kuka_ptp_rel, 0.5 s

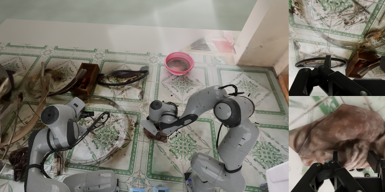R joints 143 -34 -117 -140 -59 144 117, 394 -57 42, 3 0 -100, 70 72 2, 58. L joints 3 -61 8 -161 3 127 7, 351 363 392, 47 -2 -88, 1 100 -1, 88. Camera -125 32 1241, 56 -2 -83, -8 -100 -2

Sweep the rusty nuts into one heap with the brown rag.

R: PTP_REL {A1 -3.47, A2 -5.26, A3 -2.42, A4 9.59, A5 1.12, A6 -4.82, A7 -11.30}
R: GRIP(57.9)
L: GRIP(88.5)
